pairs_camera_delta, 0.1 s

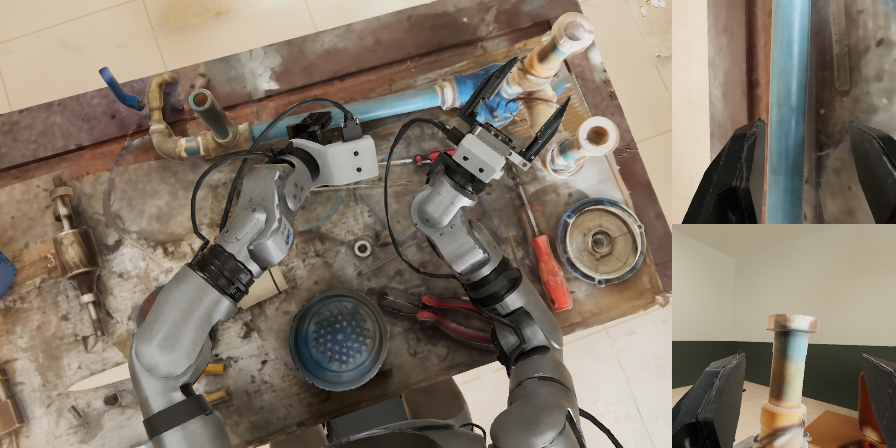R 215 -149 607, 54 -76 -37, 78 62 -13, 63. L -8 -118 747, 35 -49 80, 19 87 45, 46. Camera 761, 0 -20 -98

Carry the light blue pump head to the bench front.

R: position x=+7 y=-15 z=+3 rotation rx=-0.1 ry=+0.1 rz=+0.1 grip=+1 | L: position x=+3 y=-10 z=+10 rotation rx=-0.2 ry=+0.0 rz=+0.1 grip=+1
